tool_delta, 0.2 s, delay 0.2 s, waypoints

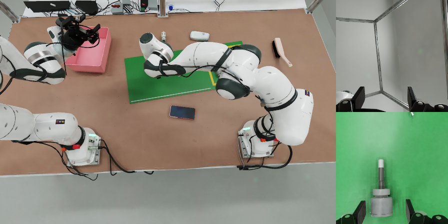R -62 989 599, 12 99 3, 25 0 -97, 60. L -313 531 567, 82 -54 17, -53 -84 -11, 64. Camera 1018, 1 95 31, 100 -1 0

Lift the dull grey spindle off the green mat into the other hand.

R497495505500499499499 L500500500500500499499
